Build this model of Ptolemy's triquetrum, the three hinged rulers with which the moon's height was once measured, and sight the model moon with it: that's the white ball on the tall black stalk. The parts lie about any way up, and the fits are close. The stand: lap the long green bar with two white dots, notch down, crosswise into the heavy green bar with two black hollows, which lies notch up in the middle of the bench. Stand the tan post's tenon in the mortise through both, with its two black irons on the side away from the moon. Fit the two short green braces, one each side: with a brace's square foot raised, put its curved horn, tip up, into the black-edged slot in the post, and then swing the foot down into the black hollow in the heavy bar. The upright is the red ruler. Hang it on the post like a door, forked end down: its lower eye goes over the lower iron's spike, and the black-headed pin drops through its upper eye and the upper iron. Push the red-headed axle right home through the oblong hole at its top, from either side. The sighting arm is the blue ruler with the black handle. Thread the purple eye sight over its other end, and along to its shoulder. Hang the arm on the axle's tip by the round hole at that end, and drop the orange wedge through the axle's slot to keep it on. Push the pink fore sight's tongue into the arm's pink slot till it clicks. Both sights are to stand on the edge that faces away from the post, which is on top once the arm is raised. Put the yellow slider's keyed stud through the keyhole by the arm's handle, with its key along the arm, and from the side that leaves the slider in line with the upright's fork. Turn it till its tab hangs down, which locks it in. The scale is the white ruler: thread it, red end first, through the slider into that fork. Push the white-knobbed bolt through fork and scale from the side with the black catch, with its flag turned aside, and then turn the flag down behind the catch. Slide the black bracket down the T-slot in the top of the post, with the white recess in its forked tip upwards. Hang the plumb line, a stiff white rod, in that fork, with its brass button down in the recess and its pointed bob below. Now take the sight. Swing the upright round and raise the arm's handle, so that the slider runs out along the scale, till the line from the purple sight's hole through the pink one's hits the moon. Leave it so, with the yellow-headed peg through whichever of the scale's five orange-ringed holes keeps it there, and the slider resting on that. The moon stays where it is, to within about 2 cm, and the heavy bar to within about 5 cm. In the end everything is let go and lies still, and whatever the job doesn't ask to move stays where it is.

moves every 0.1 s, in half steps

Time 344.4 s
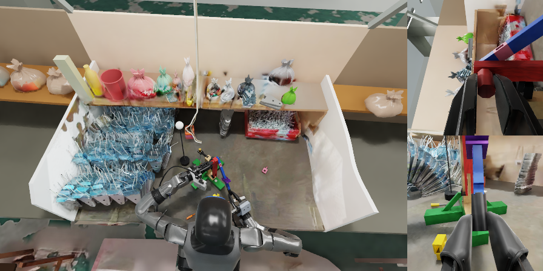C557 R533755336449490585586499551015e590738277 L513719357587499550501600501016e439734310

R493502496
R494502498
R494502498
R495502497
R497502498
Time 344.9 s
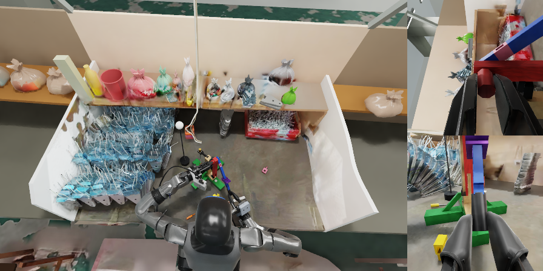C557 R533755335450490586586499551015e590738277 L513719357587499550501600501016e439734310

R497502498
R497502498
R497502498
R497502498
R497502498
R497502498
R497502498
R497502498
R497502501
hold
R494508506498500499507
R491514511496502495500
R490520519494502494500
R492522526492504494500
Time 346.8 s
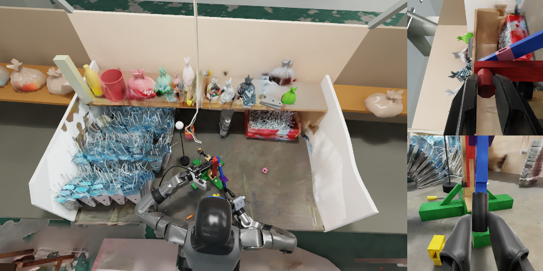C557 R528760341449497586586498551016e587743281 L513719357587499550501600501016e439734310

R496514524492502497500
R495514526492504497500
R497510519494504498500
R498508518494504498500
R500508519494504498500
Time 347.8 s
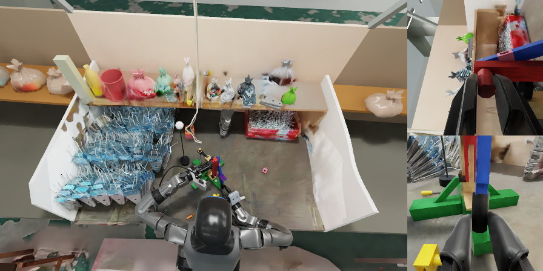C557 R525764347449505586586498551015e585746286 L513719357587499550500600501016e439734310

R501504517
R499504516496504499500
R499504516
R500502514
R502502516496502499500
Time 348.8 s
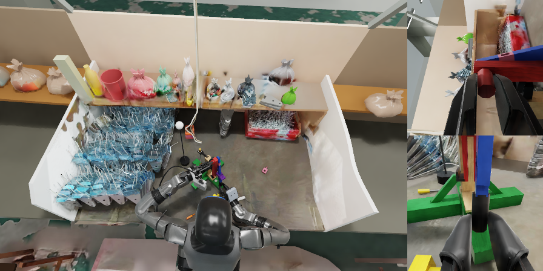C557 R522765351449508586586499551015e583748288 L513719357587499550500600501016e439734310

R503500514
R503498509
R504498508
R504498508
R504498508
R504498508
R504498508
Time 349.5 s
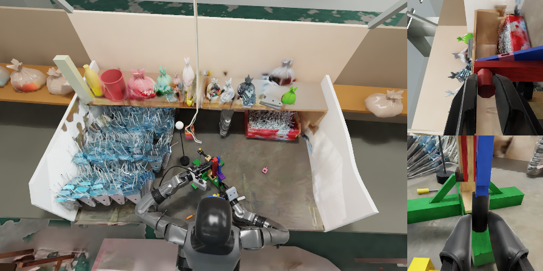C557 R522766351449509586586499551015e583748288 L513719357587499550500600501016e439734310

R504498508
R506498506
R504498505
R504498505
R504498505
R504498505
R504498505
R505498503
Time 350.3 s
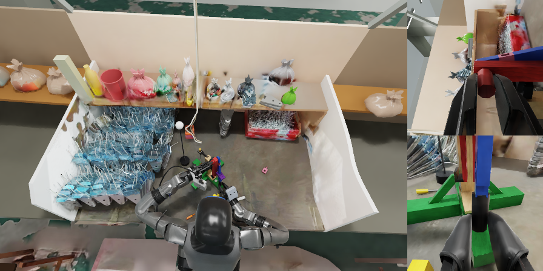C557 R522766351449509586586499551015e583748289 L513719357587499550500600501016e439734310

R505496503
R503496502
R502498501
R502498501
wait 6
R502498501500500500522
R502498501500500500522
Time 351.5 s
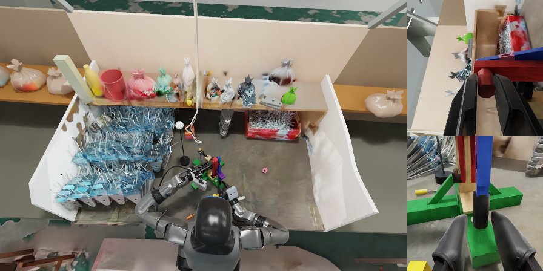C557 R523766352450509586586499550029e583748289 L513719357587499550500600501016e439734310

R500500500499500497513
hold
hold
hold
hold
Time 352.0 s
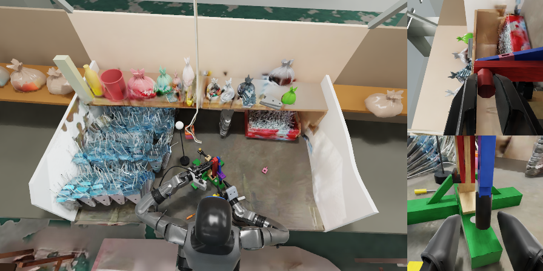C557 R523765352450509586586498550037e583748289 L513719357587499550500600501016e439734310

R507498490
R513498480
R521496464
R524492453
R506490451502492501500
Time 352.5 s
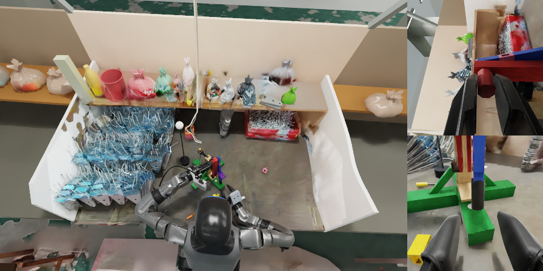C557 R527766346450511586586498550037e586744285 L513719357587499550500600501016e439734310

R485490454502484501500
R454492457501470498500
R434496459499460494500
R415500465498446489500 L500498500500502500490
R407504470498438484500e485514541 L500498500500504500490
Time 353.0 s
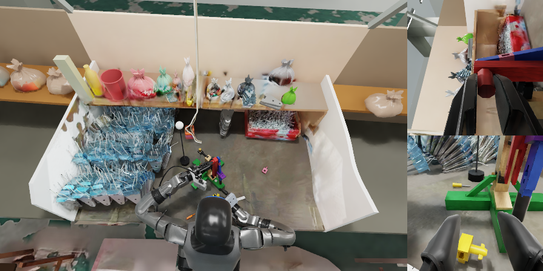C557 R515762339429511569569493572037e587742287 L513719357587499549500600501016e439734310

R414512470494434477500e482508548 L499498502500512500490
R425516472493434471500 L498498503500518500490
R441522470493436467500 L493498503501524498490
R450528462490438465500 L493498500501530498490
R460536455489440459500 L494498498501532498490
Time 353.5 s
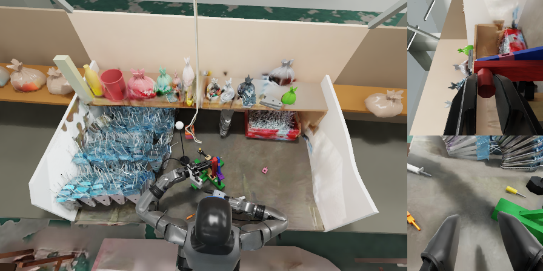C557 R499764332408531526522484596037e582741302 L512719358594499535500600502016e440733312

R464532452490440457500 L494498498499534497490
R470530451491442456500 L492498497499532497490
R474528452492444454500 L491498499498532499490
R482526452494448455500 L493498500500528500490
R485524454494452458500e434482552 L494498498499526497490
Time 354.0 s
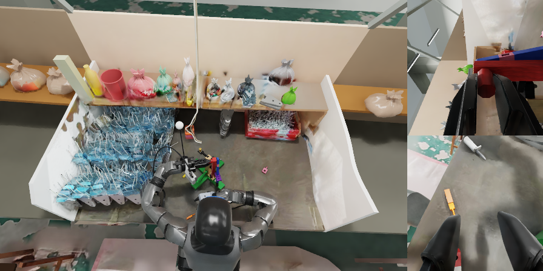C557 R491767320421559484471488595037e571735317 L511719358599499513500600501016e445732318

R489522462495460463500e439486541 L494500498499520497490
R492516473498464467500 L495498497501516498490
R496512488500474474500 L497498498500510500490
R497512491500478478500 L498498499500508500490
R498508496498486484500
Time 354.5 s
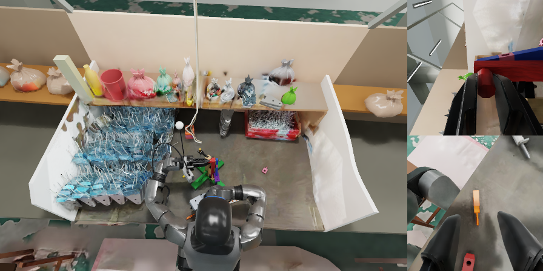C557 R489770313441572464446498584037e560731324 L510719358600499504501600501016e448731321

R497506501499492490500
R498502506 L504498498
R498500506 L504498498
R497498508 L503498499
R497498508
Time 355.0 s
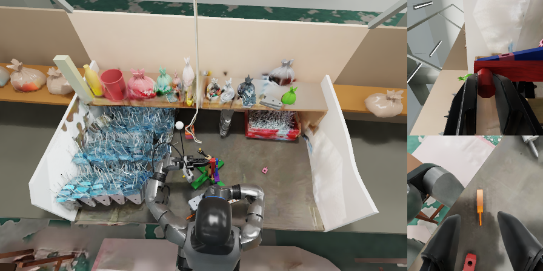C557 R489770312444574462444500583037e558730325 L510719358600498504501600501016e449731322

R497498508
R497498508
R497498508
R496498507
R497498505
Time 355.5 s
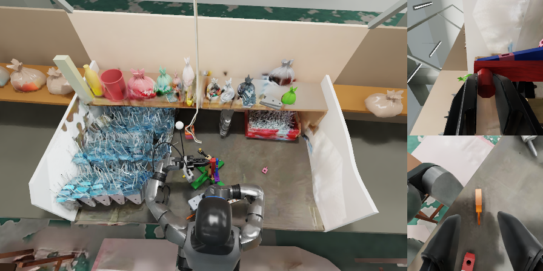C557 R489770313444574462444500583037e557730325 L510719358600499503501600501016e449730322

R498498503
R498498503
R498498503
R498498503
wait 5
R494506498
R488514492
R478530486
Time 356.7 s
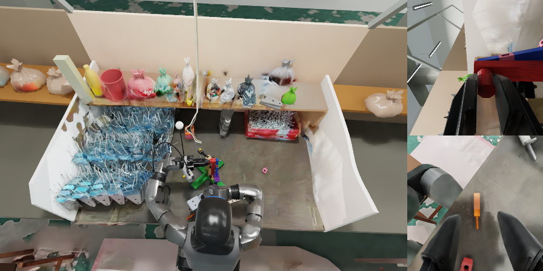C557 R487771312444574462444499583037e556731325 L510719358600499503501600501016e449730322

R474544481
R474548481
R475544483
R483534489
R491526492
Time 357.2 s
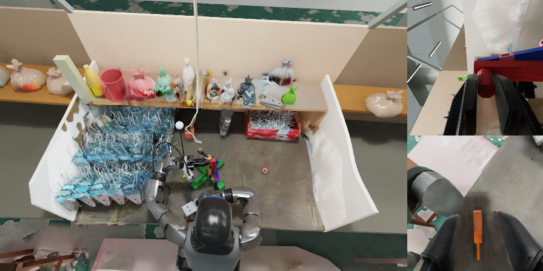C557 R481779309444574463444500583037e550736324 L510719358600499503501600501016e449730322

R497514493500500500463
R499508494499498502463
R502504494499498502479
R502504494498498499493
R500504493498498499493
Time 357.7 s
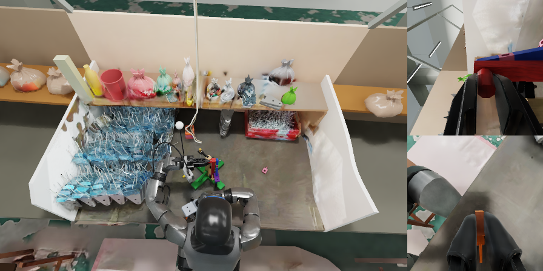C557 R481780309444574463444499583007e550737324 L510719358600499503501600501016e449730322

R502504494498500499493
R503504495
R503504495
R503504492
R503504492
R503504492
R503504492
R503504492
R503504492
R502504494
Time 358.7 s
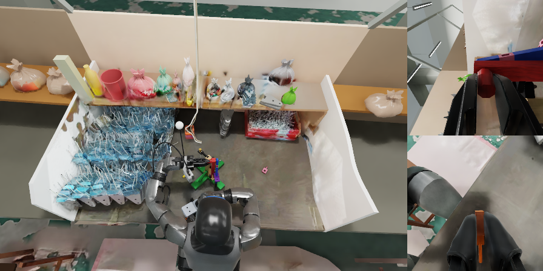C557 R481780309443574463444499583007e550737324 L510719358600499503501600501016e449730322

R502502497
R504504498
R504504498
R502504497
R502502497
R502502497
R501502498
R503504499
R503504499
R503504499
hold
R501504498
R501502498
R503504499
R503504499
R503504499
R503492499
R502482501
R502460501
R497440505498500503493
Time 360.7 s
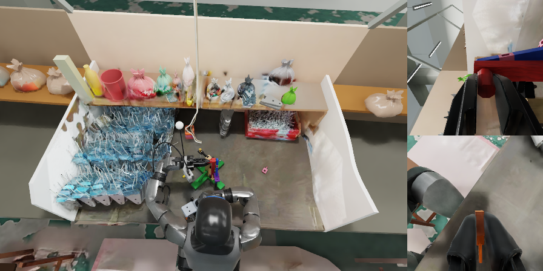C557 R481777309445575463444499583008e551736324 L510719358600499503501600501016e449730322

R506422516490506512493
R515412529481514518493
R528396533474520536493
R537386527469520547493
R536382529470518552493
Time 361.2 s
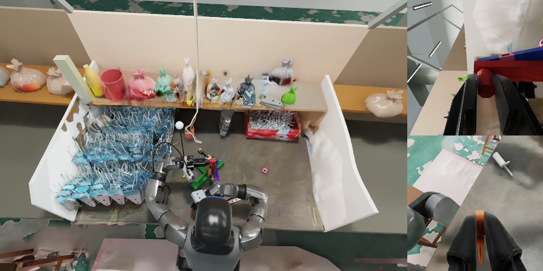C557 R488758316427556461456505590008e563733322 L510719358600499503501600501016e449730322

R525378528470514552493e553520468
R522384536470514552493e533524472
R525390550469516551493
R533384548476516551493
R537376539481516554493
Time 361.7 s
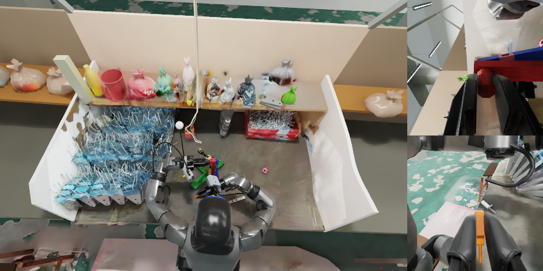C557 R493738323410520462464511593008e571737316 L510719358600499503501600501016e449730322

R549362528494522553493
R559354523501528553493
R566362534505528547493
R568374550505526544493e513496487
R566394582500526543493e493502507
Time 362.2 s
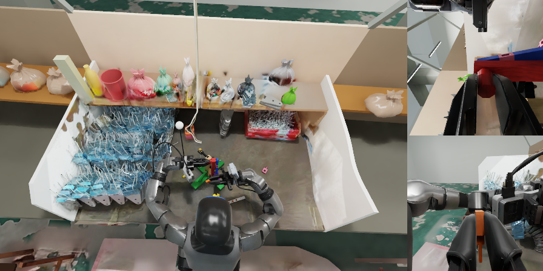C557 R505711331403486480479503598008e578736311 L510719358600499503501600501016e449730322

R563410604497526544493
R551436611498522539493
R542452607499518538493
R530474589497514529493
R524490573499512523493
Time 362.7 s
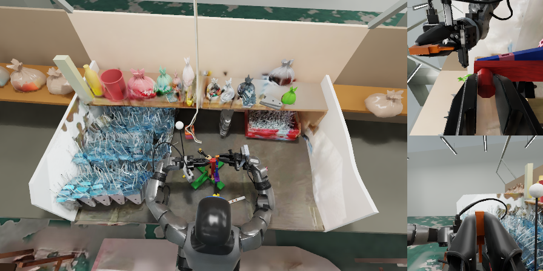C557 R515697352410457494493502600008e571736316 L510719358600499503501600501016e449730322

R513510545501508513493
R506520523501504506493
R501518506
R500516500
R499506497
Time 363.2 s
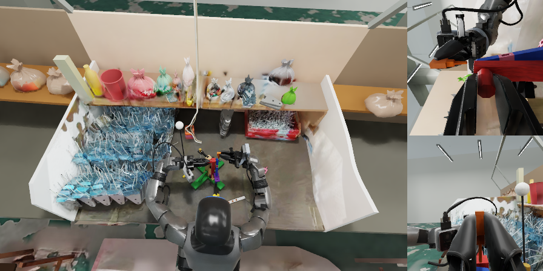C557 R517701358413452498497502600008e569738317 L510719358600499503501600501016e449730322

hold
hold
hold
hold
hold
hold
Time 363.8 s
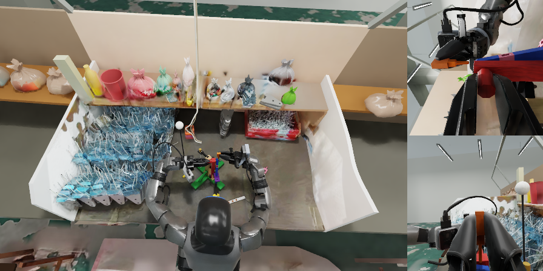C557 R517701358412452498497502600008e569738317 L510719358600499503501600501016e449730322

R499496497
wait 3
R502502501
R502506501501500503493
R503508502
R504512505499500504493
R504512505
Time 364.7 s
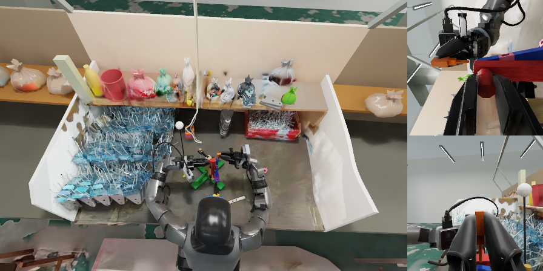C557 R517701358413450496495500600008e569739317 L510719358600499503501600501016e449730322

R501514506
R501516503
R499518504
R501516503
R501512503
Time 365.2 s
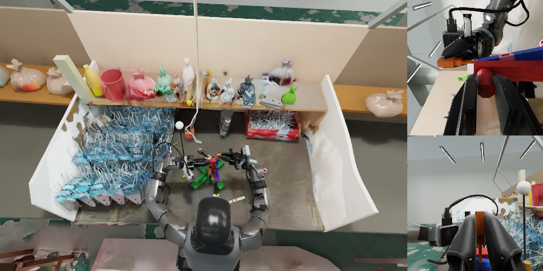C557 R518703358414450496495500600008e568740317 L510719358600499503501600501016e449730322

R501514503
R499512502
R499510502
R499510502
R499508502
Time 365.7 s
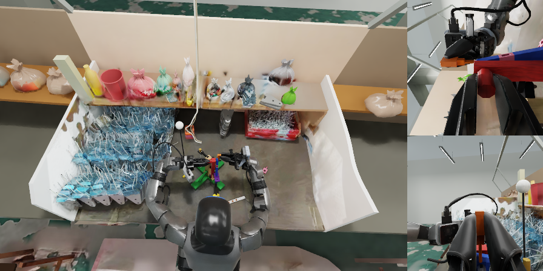C557 R518704358414450496496500600008e568740317 L510719358600499503501600501016e449730322

R498508503
R498510503
R499510504
R499508504
R499508504
R498508503
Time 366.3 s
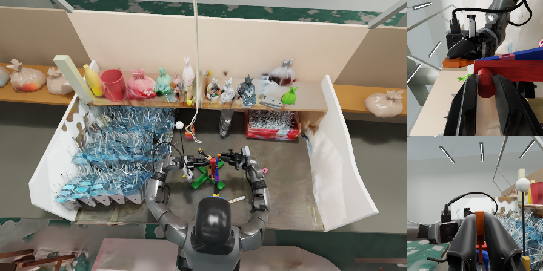C557 R518705358414450496496500600008e568740317 L510719358600499503501600501016e449730322

R499508502
R499508502
R500508500
R500510500
R498512499
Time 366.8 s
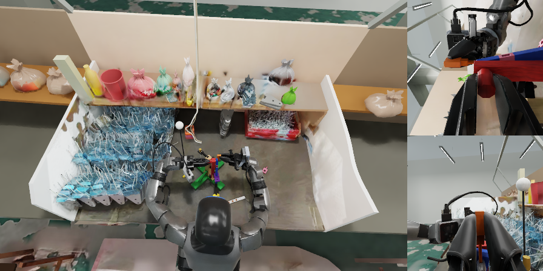C557 R518705358414450496496500600007e568741316 L510719358600499503501600501016e449730322

R499514502
R499516502
R499516502
R498516503
R498516503
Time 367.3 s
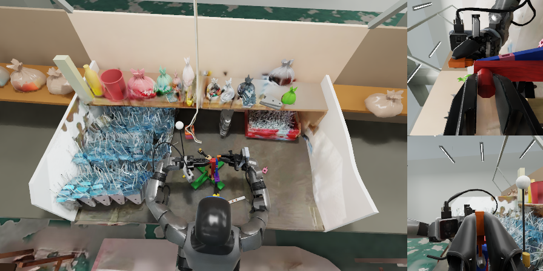C557 R518707358414450496496500600007e568741316 L510719358600499503501600501016e449730322

R499516502
R499518502
R499518502
R497514501
R499514502
